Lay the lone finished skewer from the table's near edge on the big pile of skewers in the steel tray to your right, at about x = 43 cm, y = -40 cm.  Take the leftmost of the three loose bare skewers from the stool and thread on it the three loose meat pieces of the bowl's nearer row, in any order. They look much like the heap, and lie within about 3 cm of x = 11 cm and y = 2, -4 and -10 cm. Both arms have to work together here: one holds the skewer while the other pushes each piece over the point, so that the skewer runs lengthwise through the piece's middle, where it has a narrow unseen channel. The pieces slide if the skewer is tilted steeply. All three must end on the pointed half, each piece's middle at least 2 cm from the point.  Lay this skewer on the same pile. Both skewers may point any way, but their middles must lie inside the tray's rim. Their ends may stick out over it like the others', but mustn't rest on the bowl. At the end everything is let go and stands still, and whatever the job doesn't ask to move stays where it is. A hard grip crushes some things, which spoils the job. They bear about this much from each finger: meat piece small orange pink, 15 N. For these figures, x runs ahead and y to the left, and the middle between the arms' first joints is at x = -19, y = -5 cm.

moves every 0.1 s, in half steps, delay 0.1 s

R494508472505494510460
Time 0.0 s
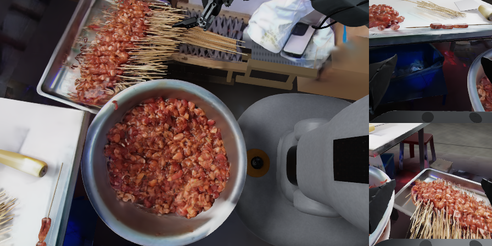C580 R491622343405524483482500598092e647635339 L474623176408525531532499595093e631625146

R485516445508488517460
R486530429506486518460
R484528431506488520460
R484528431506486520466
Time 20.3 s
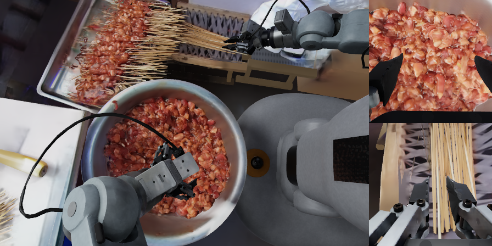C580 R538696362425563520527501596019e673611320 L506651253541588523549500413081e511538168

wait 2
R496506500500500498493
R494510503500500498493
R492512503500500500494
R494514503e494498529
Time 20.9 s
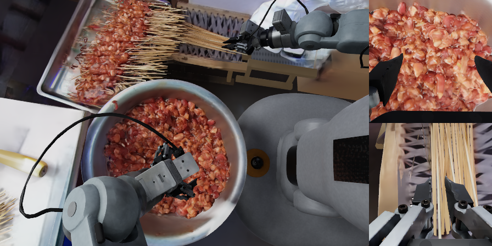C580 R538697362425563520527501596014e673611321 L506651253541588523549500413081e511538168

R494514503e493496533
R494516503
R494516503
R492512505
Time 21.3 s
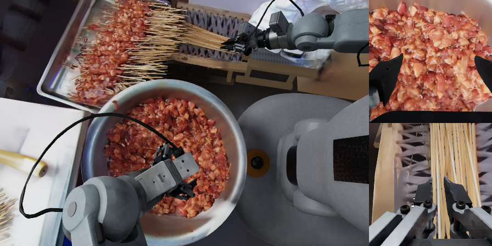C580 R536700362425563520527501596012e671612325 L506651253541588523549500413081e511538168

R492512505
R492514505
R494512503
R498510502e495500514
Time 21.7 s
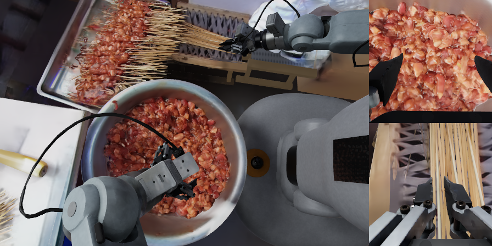C580 R535702363425563520527501596012e670614326 L506651253541588523549500413081e511538168

R498508502e497498514
R500510500
R500510500
R500510500
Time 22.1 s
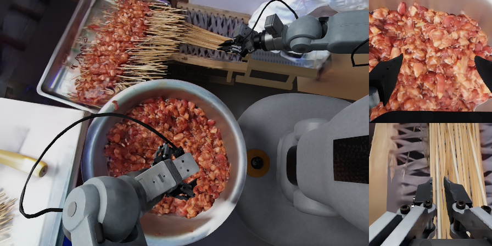C580 R534703363425563520527501596012e669614327 L506651253541588523549500413081e511538168

R500500500
R500500500500500500500
hold
hold
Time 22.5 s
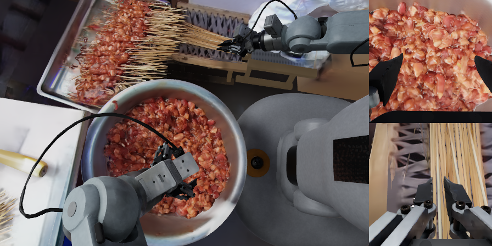C580 R534703363425563520527501596012e669615327 L506651253541588523549500413081e511538168

hold
hold
R500500500500500500488
R500500500500500500488
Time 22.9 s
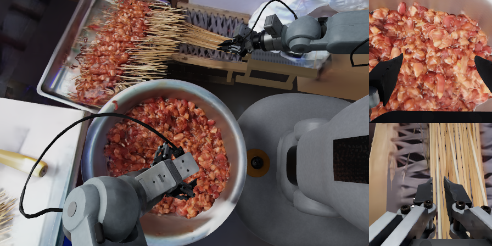C580 R534703363425563520527501596009e669615327 L506651253541588523549500413081e511538168

R500500500500500500493
hold
hold
hold
R510476497 L504522482500500500460
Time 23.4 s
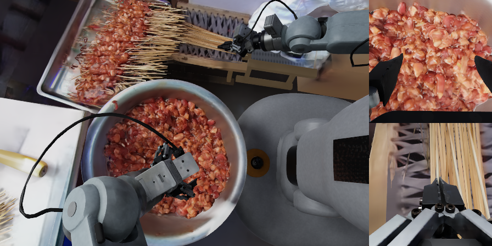C580 R534703363425563520527501596001e669614327 L506651253541588523549500413081e511538168

R519452492 L507544465500502500460
R529450482500492500499 L514554455498502498460
R535462469500484498499 L514552457500502500475
R541480466500480496499 L513550459500502500486
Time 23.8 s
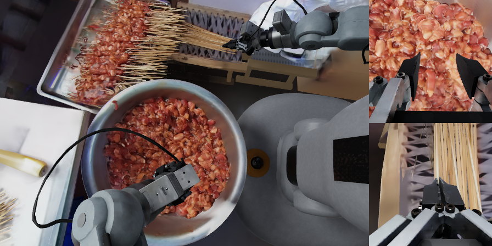C580 R539697360424563517523501597001e673607327 L506659246540589522548500412037e511542164

R539488465502478498499 L513548461500502498494
R543492464502476498499 L511544465500504498500
R541494464500478496499 L511542465
R527496482500488496499 L506528479
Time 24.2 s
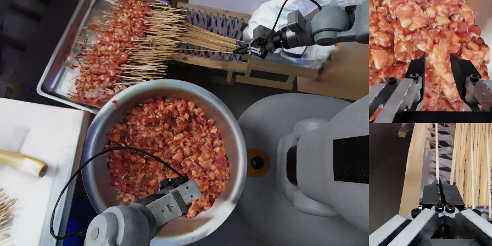C580 R547694352424564505507501600002e677595329 L508668238541589521546500411028e511546161

R519494482500490498499 L503510492
R518492478502486500499
R520496480502488498499
R517496487500490498499
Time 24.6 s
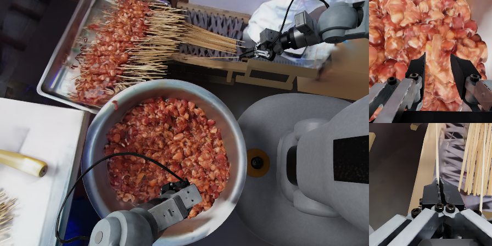C580 R552694348425566498498501600002e678588330 L509671237542588521547499411028e511547160

R511494487500492500499
R511496491500494500499
R511498491500494500499
R511498493502494500499
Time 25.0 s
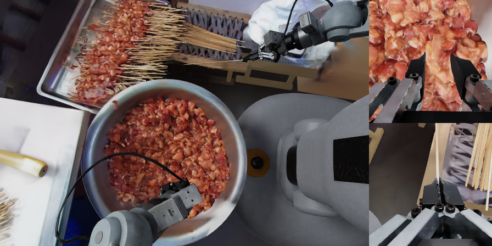C580 R555693345425566494493501600002e678585331 L509671237541589521546499411028e511547160

R511498493502494498499
R507498493
R500496496
R498496498
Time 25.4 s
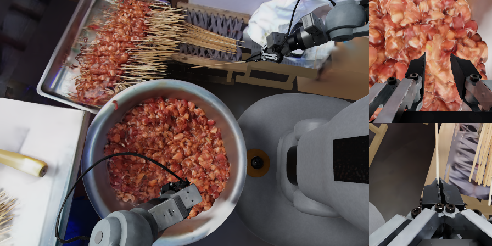C580 R557693344426567492490501600002e678583331 L509671237541589521546499411028e511547160

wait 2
L504506502500502500500
L506510503
L510514505500504500500
L510514505
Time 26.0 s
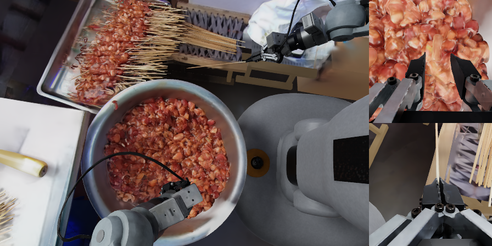C580 R557693343426567492490501599002e679582331 L509672237541589521546500411028e511548160

L512514505500504498500
L510514505500506500500
L509514507
L509512507500504500500
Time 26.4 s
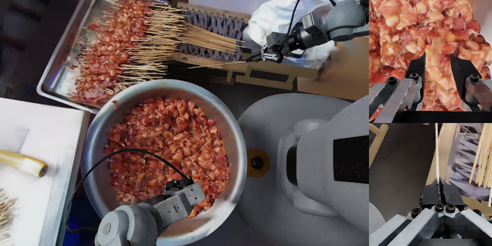C580 R557693343426567492490501599002e679582331 L511674238542589520543500410028e510549161

L508512505
L506514505
L504514504
L504514504
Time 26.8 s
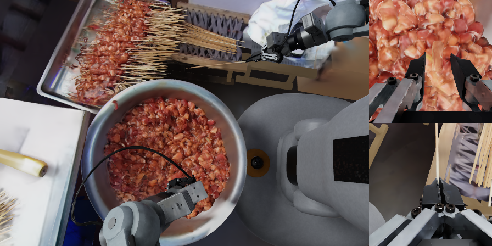C580 R557693343426567492490501599002e679582331 L512677238542589519542500409028e509551162

L502514504
L500514502
L498512500
L498512500
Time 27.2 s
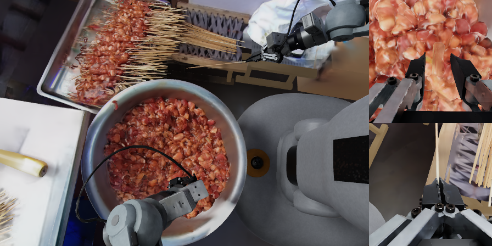C580 R557693343426567492490501599002e679582331 L513679239542589520541500409028e508552163

L498512500
L500512500
L500500500
L500500500
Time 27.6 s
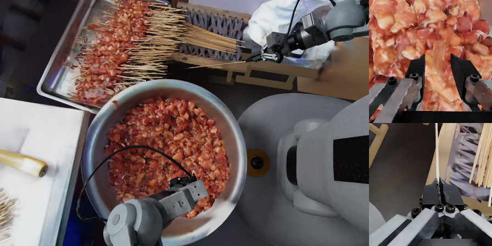C580 R557693343426567492490501599002e679582331 L513680239542589520541500409028e508553163

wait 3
R488472501511492509499 L500500500500500500495
R476444500522486518499 L498498500498500500495
R482458500513490513499 L498498500498500500495
R484458497513490513499 L498498502500500500495
R476442500522486518499 L498498502500500500495
